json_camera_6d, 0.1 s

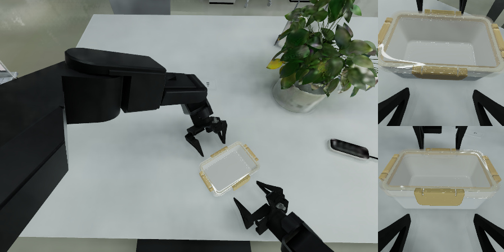R 178 200 503, -46 -42 78, 85 -47 25, 87. L 80 71 574, 39 89 24, -85 45 -27, 87. Base. Camera 593, 0 -49 -87
{"right": {"position": [0.178, 0.200, 0.503], "rotation": [-0.259, -0.777, -0.574, 0.849, -0.467, 0.248], "gripper": 0.087}, "left": {"position": [0.080, 0.071, 0.574], "rotation": [0.351, 0.100, -0.931, -0.850, 0.452, -0.272], "gripper": 0.087}, "base": [0.000, 0.000, 0.000]}

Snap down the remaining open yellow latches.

{"right": {"position": [0.176, 0.200, 0.503], "rotation": [-0.255, -0.777, -0.575, 0.850, -0.464, 0.250], "gripper": 0.088}, "left": {"position": [0.080, 0.069, 0.574], "rotation": [0.351, 0.105, -0.931, -0.850, 0.453, -0.269], "gripper": 0.088}, "base": [0.000, 0.000, 0.000]}
